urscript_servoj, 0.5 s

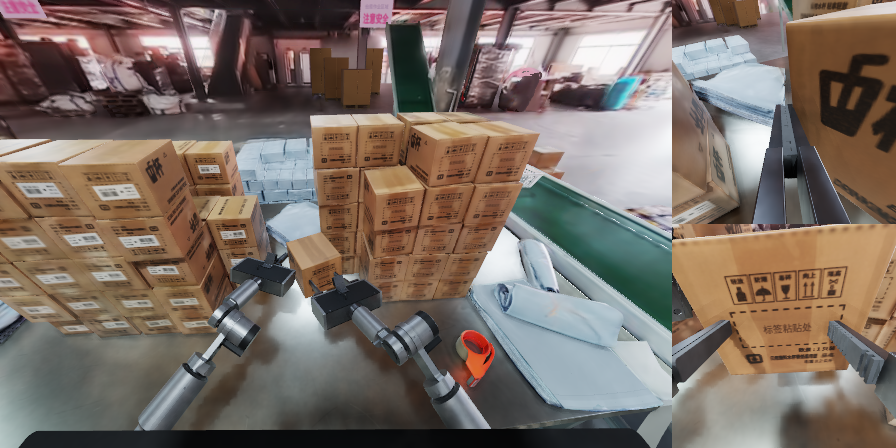R joints 118 -100 -121 -85 0 44 13, 599 34 220, 82 46 -33, 46 -88 -10, 76. L joints -95 -98 124 -99 31 40 -23, 707 170 213, 92 -25 -31, -29 -96 -7, 0. Torso joints 651. Base. Head 0 36. Camera 141 -1 754, 81 0 -58, 0 -100 0
servoj([2.0664, -1.7380, -2.1149, -1.4884, -0.0017, 0.7653, 0.2318]) # right
rq_move(44) # right
servoj([-1.6553, -1.7110, 2.1580, -1.7320, 0.5379, 0.6920, -0.3967]) # left
rq_move(255) # left
set_torso([0.651])
set_base([0.000, 0.000, 0.0000])
set_head([0.0000, 0.6272])

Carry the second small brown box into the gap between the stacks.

servoj([2.0684, -1.7333, -2.1332, -1.4022, -0.0002, 0.6878, 0.2463]) # right
rq_move(43) # right
servoj([-1.6336, -1.7140, 2.1173, -1.6620, 0.5626, 0.5964, -0.4163]) # left
set_base([0.000, 0.000, 0.0002])
